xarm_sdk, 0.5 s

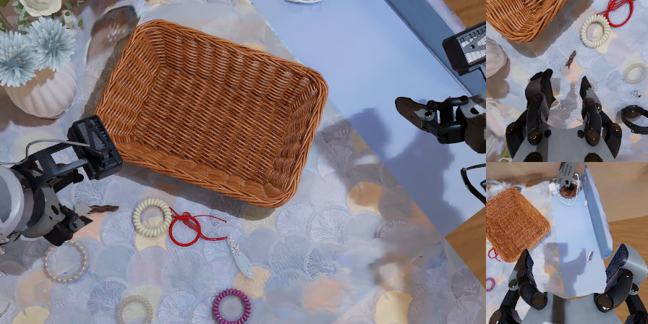R 463 -240 209, 82 12 -55, 14 -99 0, 121. L 491 220 74, 13 -30 -94, -97 -22 -7, 43. Camera 234 76 916, 28 -9 -96, -31 -95 0
right.set_servo_cartesian([463.0, -239.8, 209.2, -179.8, -56.4, 7.9])
right.set_gripper_position(850)
left.set_servo_cartesian([491.2, 219.9, 74.3, -175.9, -18.9, -78.8])
left.set_gripper_position(301)

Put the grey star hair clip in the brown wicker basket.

left.set_servo_cartesian([495.7, 222.2, 57.6, -178.3, -14.2, -85.9])
left.set_gripper_position(297)
